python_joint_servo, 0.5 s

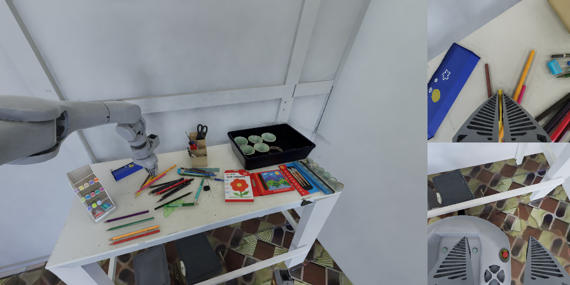R joints -82 1 -1 -102 0 -54 0, 242 -213 -279, 26 2 -96, 1 -100 -2, 119. L joints -35 35 111 -53 -95 57 1, 661 324 16, 24 5 -97, -32 -94 -12, 5. Base. Camera 54 23 647, 81 0 -59, -1 -100 -1
right.servo_j([-1.432, 0.010, -0.017, -1.779, 0.001, -0.950, 0.000])
right.gripper.move(0.119)
left.servo_j([-0.612, 0.609, 1.929, -0.922, -1.659, 0.987, 0.024])
left.gripper.move(0.005)
base.move(0.000, 0.000, 0.000)

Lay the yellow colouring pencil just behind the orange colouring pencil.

left.servo_j([-0.657, 0.604, 1.995, -0.940, -1.512, 0.962, -0.167])
left.gripper.move(0.000)
